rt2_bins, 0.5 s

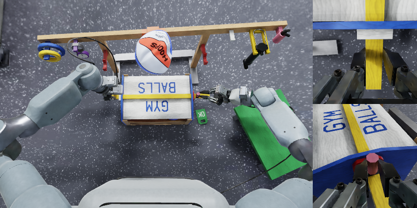R 451 -216 198, 22 84 -51, 97 -24 2, 15. L 447 209 169, 0 -16 -99, -100 -2 0, 22. Camera 155 -8 1213, 24 1 -97, 0 -100 -1

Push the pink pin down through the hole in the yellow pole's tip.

0 128 127 126 128 127 129 248 128 128 128 128 128 128 234
